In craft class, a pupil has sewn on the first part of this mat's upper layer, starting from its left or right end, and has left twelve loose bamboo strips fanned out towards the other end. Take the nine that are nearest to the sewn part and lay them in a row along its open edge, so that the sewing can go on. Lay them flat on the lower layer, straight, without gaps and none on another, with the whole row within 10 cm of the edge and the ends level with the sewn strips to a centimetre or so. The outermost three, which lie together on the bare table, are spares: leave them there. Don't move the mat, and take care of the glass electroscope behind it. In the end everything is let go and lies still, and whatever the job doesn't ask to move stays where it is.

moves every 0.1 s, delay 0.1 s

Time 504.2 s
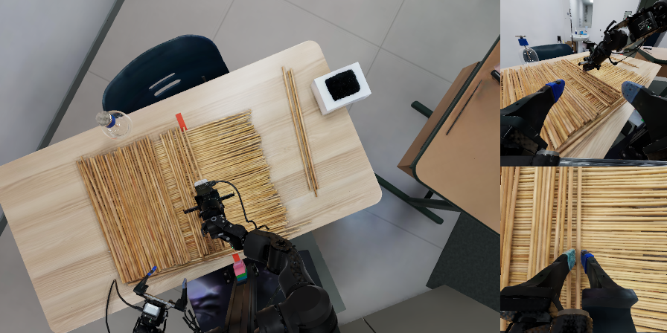C588 R464835241473578557594509533007e523767195 L445804178537497593593497463091e451762112

R489501495497500504500
R494500498
R494500497499500503500
R493500497499500503500
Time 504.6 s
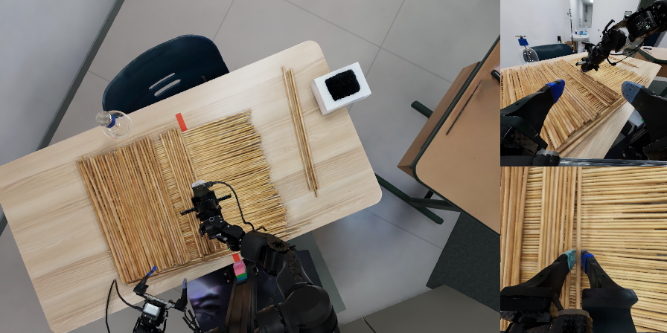C588 R462835240469577555593513533007e521766194 L445804178537497593593497463091e451762112

R494501497
R493501496498499503500
R492500497498499504500
R495500498499500503500
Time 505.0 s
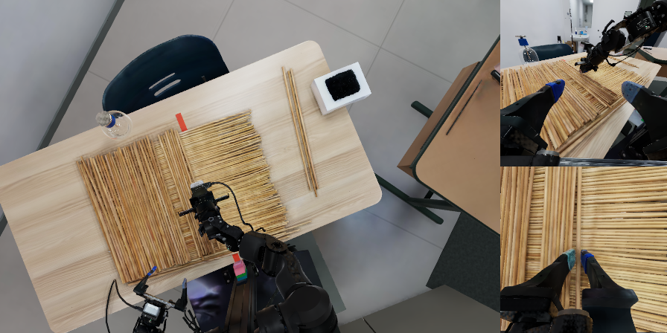C588 R459835239466577554592517534007e520766194 L445804178537497593593497463091e451762112

R496500498
R496500497499500502500
R496500497
R498500498
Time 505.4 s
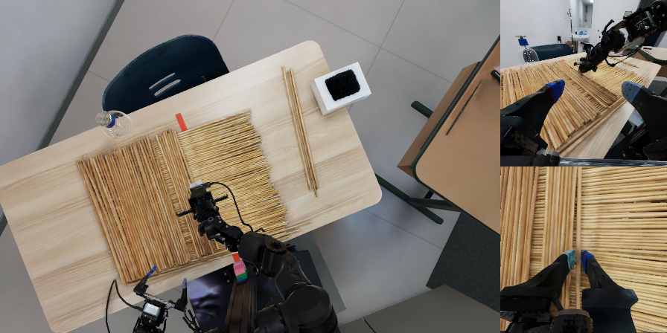C588 R458835239465577554592518535007e519766193 L445804178537497593593497463091e451762112

hold
hold
R497501498498501502500
R494500498498501504500
R493500497498501505500
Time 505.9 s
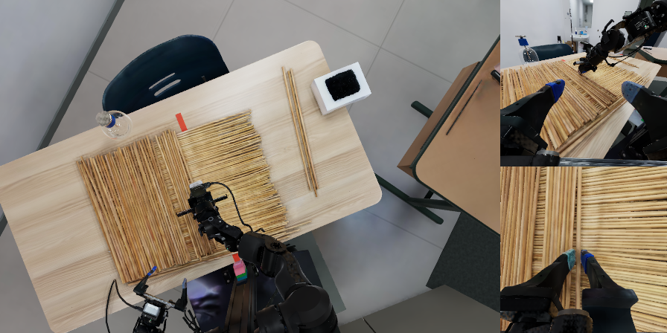C588 R457835239463576553592522534007e519766193 L445804178537497593593497463091e451762112

R494500497498501505500
R496500498498500503500
R498501497
R499501498499500500508
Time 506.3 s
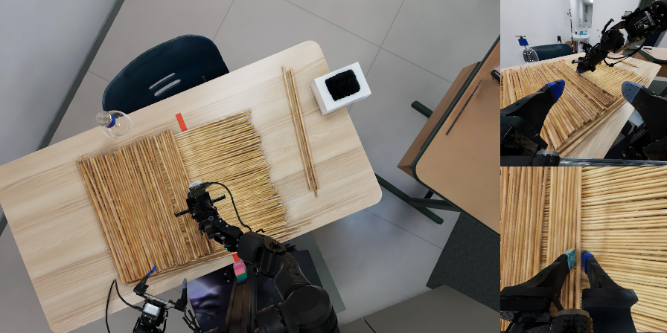C588 R455834238459575552591526533007e518766193 L445804178537497593593497463091e451762112

R499501499499500500508
R500501498499500500506
hold
hold
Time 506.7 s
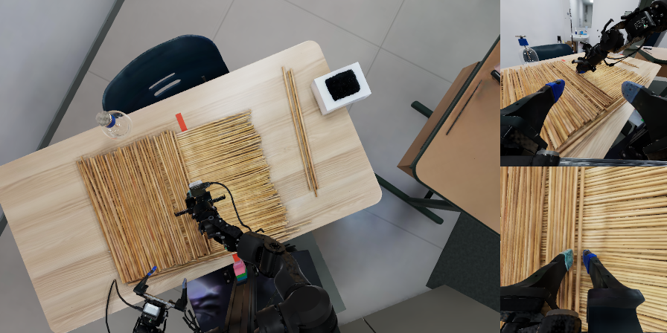C588 R455834238459575552591527532014e519766193 L445804178537497593593497463091e451762112

hold
R502493500501499498500
R505486501502499496500
R509487503504494493486
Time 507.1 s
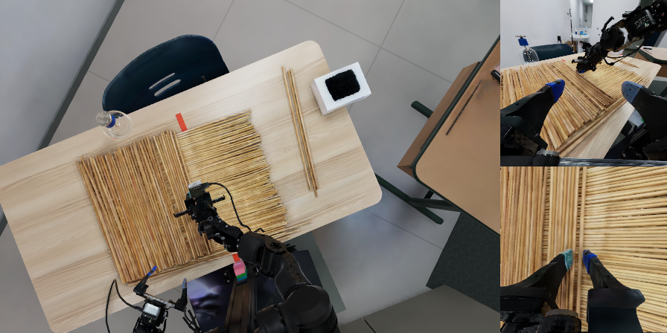C588 R456832238461576552591524533014e520766194 L445804178537497593593497463091e451762112

R512493502504491491486
R511497502504493492500
R504500503504495496500
R500504502502497498500
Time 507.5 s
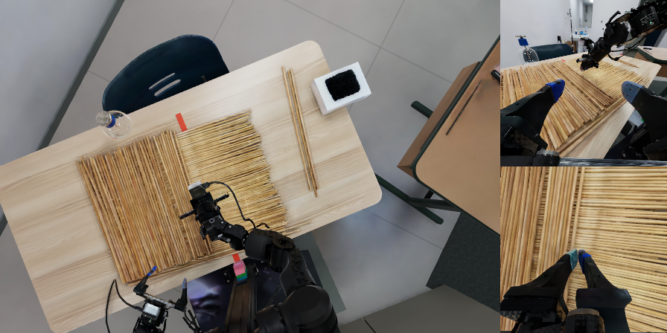C588 R459831238464578551589513543000e525766196 L445804178537497593593497463091e451762112

R501507502502498498500
R500505502502498498500
R499505501
R499505502
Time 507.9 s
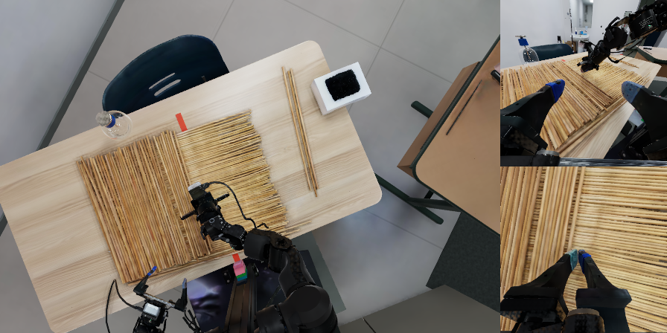C588 R460834238465579551589510545000e523766196 L445804178537497593593497463091e451762112

R499504501
hold
hold
hold
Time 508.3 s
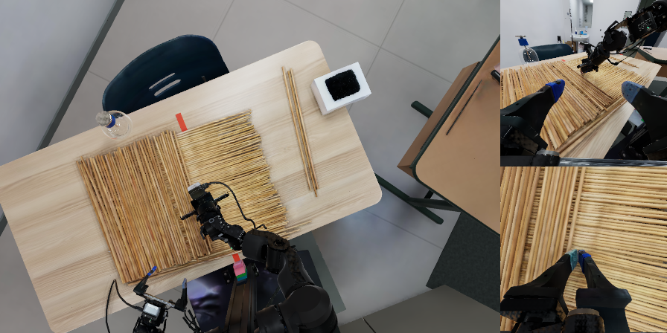C588 R460835238465578551589510545000e522766195 L445804178537497593593497463091e451762112

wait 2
R496499500500499501500
R493499498500498501500
R495500498
R495500498499498501500
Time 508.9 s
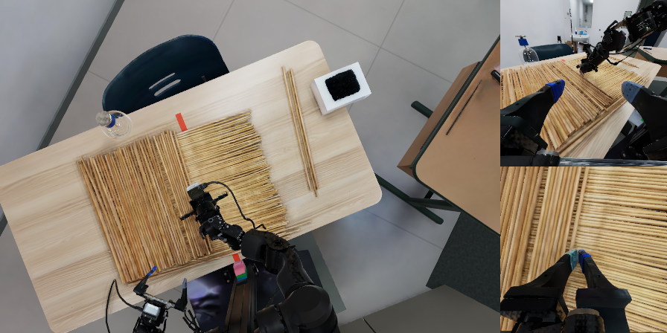C588 R458835237463578551588511547000e521766195 L445804178537497593593497463091e451762112

R494500499499498501500
R495499499
R495499499500499501500
R495500498
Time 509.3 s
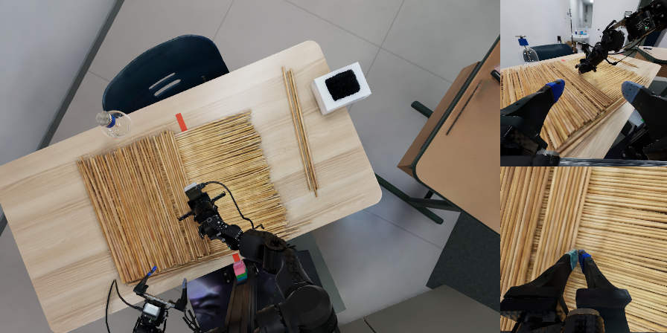C588 R457835237462578549587512548000e520765195 L445804178537497593593497463091e451762112

R494499498500499501500
R495500498
hold
hold
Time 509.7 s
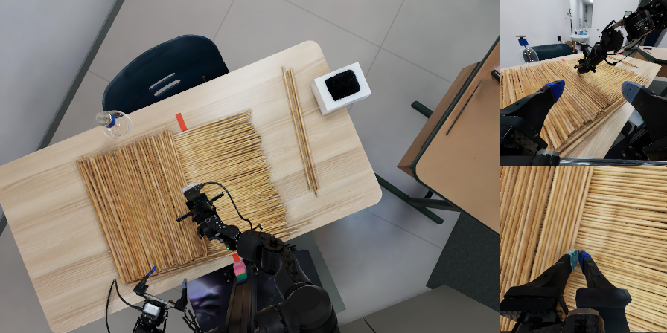C588 R455835237461578549586512549000e519765195 L445804178537497593593497463091e451762112

hold
hold
hold
hold
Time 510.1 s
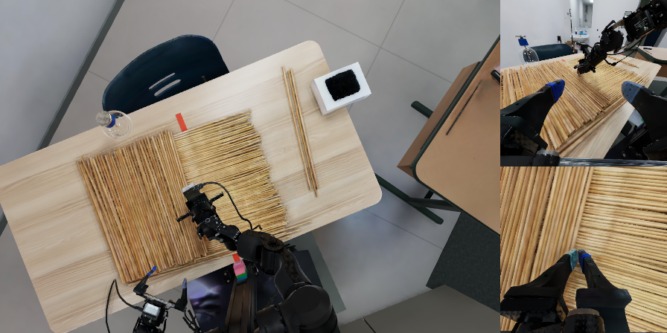C588 R455835237461578549586512549000e518765195 L445804178537497593593497463091e451762112

hold
hold
hold
hold
hold
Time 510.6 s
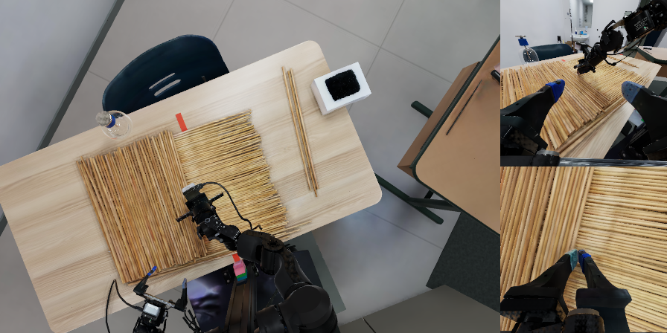C588 R455835237461578549586513549000e518765195 L445804178537497593593497463091e451762112

hold
hold
R503499501
R505499501
R509489501500502499500
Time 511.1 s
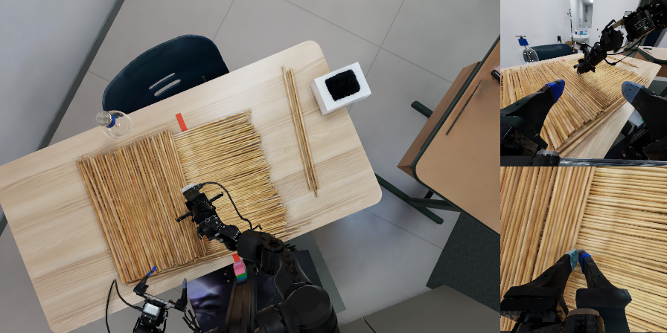C588 R455834237459577549586514550000e521765196 L445804178537497593593497463091e451762112

R514482500500505498500
R522469497502507498540
R530464492502508497540
R530470491502506497540
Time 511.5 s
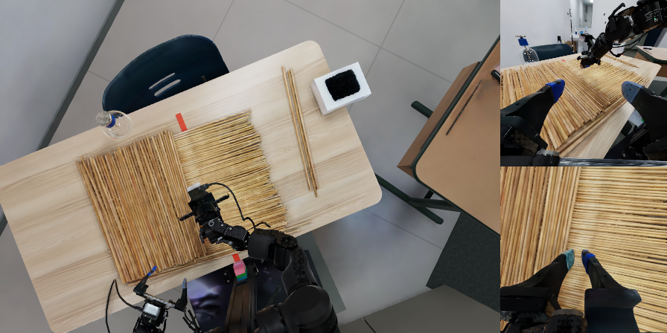C588 R464824237468577555590506544030e529768194 L445804178537497593593497463091e451762112

R528480490498509500530
R516489495499505501517
R505496497499502501507
R502499500
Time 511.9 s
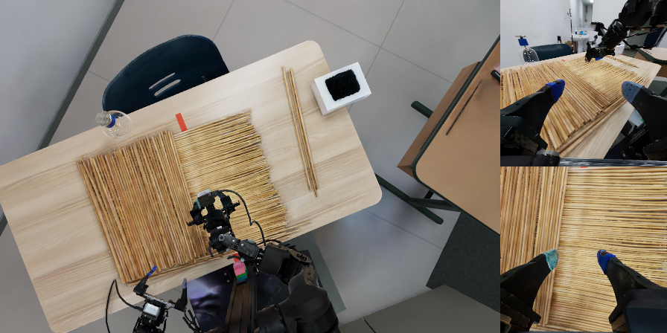C588 R470819234472578556592507537060e535772184 L445804178537497593593497463091e451762112

R502500501
R502500501
R503501501
R502501501
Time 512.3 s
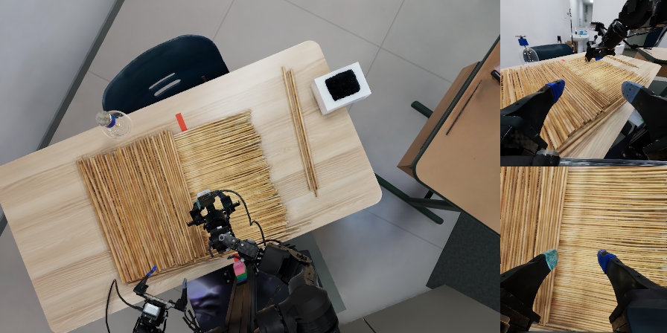C588 R470819234472578556593507537060e535772184 L445804178537497593593497463091e451762112

hold
hold
hold
hold
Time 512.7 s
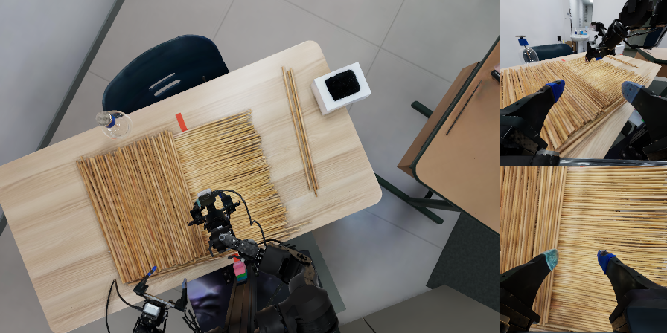C588 R470819234472578556593507537060e535772185 L445804178537497593593497463091e451762112

hold
hold
hold
hold
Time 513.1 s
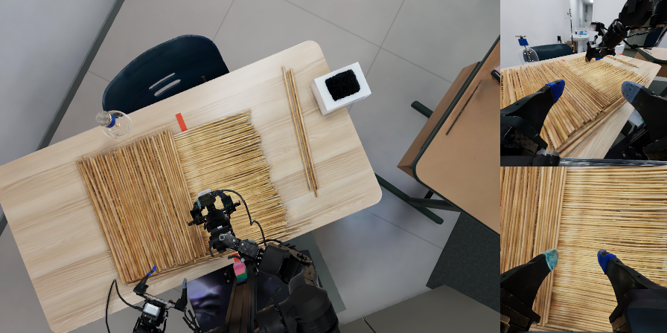C588 R470819234472578556593507537060e535772185 L445804178537497593593497463091e451762112

hold
hold
hold
hold
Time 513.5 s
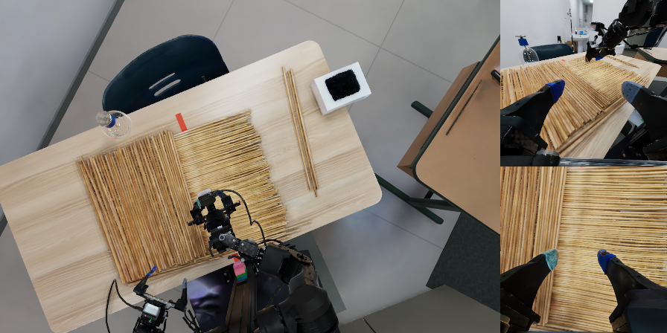C588 R470819234472578556593507537060e535772185 L445804178537497593593497463091e451762112

done
